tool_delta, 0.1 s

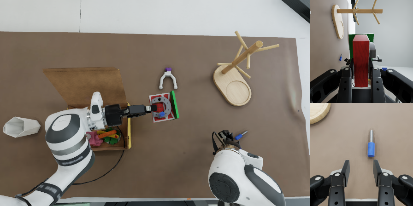R 352 679 -49, 52 81 28, 55 -6 -83, 40. L 7 562 66, 98 7 17, 7 -100 2, 28. Camera 751, 2 99 15, 100 -2 0

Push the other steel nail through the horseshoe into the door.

R509508512501508508499 L500500500500500500472
